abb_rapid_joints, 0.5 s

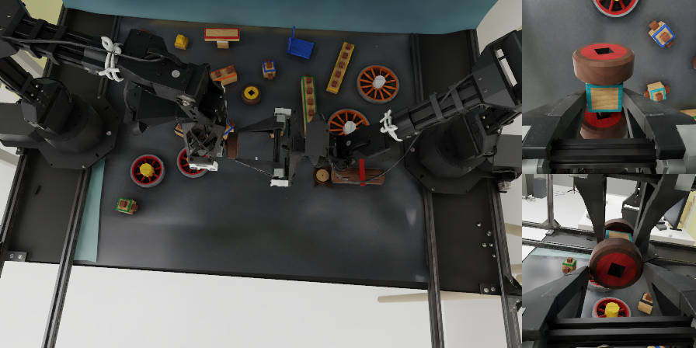R joints 15 10 41 16 -54 -22, -81 32 208, -3 100 3, 98 2 20, 51. L joints -13 5 -1 1 86 167, -79 87 217, 1 0 -100, 100 0 1, 31. Camera -307 -14 811, 27 1 -96, 7 -100 1
T_ROB_R: MoveAbsJ [14.6,10.0,40.9,16.4,-54.0,-21.9], vmax, fine, tool0;
T_ROB_R: g_MoveTo 50.9;
T_ROB_L: MoveAbsJ [-13.0,5.1,-0.6,1.2,85.8,167.1], vmax, fine, tool0;
T_ROB_L: g_MoveTo 30.6;

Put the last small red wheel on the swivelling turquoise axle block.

T_ROB_R: MoveAbsJ [14.9,9.3,44.7,16.8,-56.9,-21.4], vmax, fine, tool0;
T_ROB_R: g_MoveTo 9.2;
T_ROB_L: MoveAbsJ [-13.0,5.1,-0.7,1.6,84.7,167.1], vmax, fine, tool0;
T_ROB_L: g_MoveTo 0.0;
